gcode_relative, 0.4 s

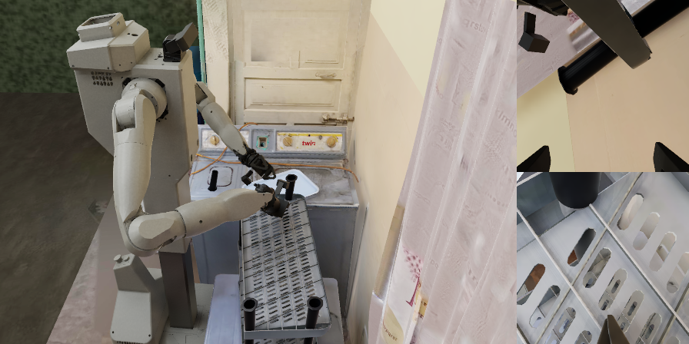R 499 -161 536, 29 56 -77, 89 -45 1, 0. L 436 82 549, 59 -79 12, 53 27 -80, 64. Camera 567 -1598 1704, -9 82 -56, 99 11 0

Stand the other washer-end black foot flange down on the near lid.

T1 G91 G1 X-1.4 Y-0.6 Z-2.5 A-0.3 B-0.1 C0.1 S0.0
T2 G91 G1 X22.8 Y-21.8 Z1.6 A6.5 B-14.9 C-4.8 S64.3
